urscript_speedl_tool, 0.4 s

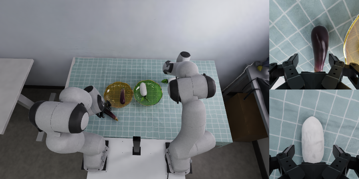R 345 1197 719, 0 100 0, 21 0 -98, 83. L -235 1198 405, 20 97 -15, 59 0 81, 67. Camera 1255, -1 89 46, 100 1 0

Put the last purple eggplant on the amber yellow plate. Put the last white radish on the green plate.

speedl(in_tool([0.001, 0.001, 0.055, 0.00, 0.00, 0.00]), a=5) # right
rq_move(6) # right
speedl(in_tool([-0.002, 0.000, 0.060, 0.00, 0.00, 0.00]), a=5) # left
rq_move(54) # left
